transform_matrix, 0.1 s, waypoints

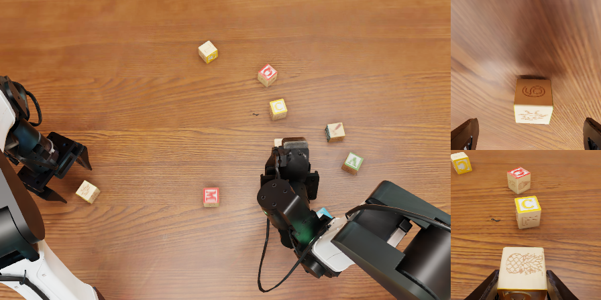R 321 -60 48, 91 5 -41, 5 -100 0, 29. L 267 332 55, -21 -28 -94, 86 -51 -4, 72. Camera 12 33 907, 35 2 -94, -1 -100 -2
right matrix: 0.410 0.052 0.911 0.321 0.024 -0.999 0.046 -0.060 0.912 0.003 -0.410 0.048; gripper: 0.029
left matrix: 0.463 0.862 -0.207 0.267 0.815 -0.505 -0.285 0.332 -0.350 -0.037 -0.936 0.055; gripper: 0.072

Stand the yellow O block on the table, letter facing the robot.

right matrix: 0.355 0.006 0.935 0.321 0.008 -1.000 0.004 -0.058 0.935 0.006 -0.355 0.030; gripper: 0.016
left matrix: 0.470 0.853 -0.229 0.265 0.773 -0.522 -0.359 0.326 -0.426 -0.008 -0.905 0.038
